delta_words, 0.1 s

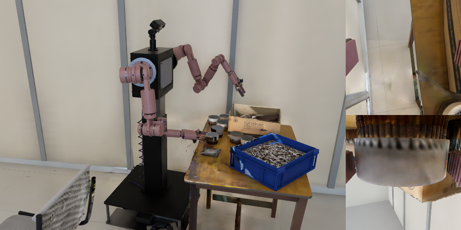R 245 812 1824, 97 16 18, -18 0 98, 81. L 536 657 2240, 55 82 -18, -32 0 -95, 81. Base. Camera 856, 0 34 94, 100 0 0

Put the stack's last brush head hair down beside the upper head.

R right 0 open 1 L right 0 tipaway 0 B500500500
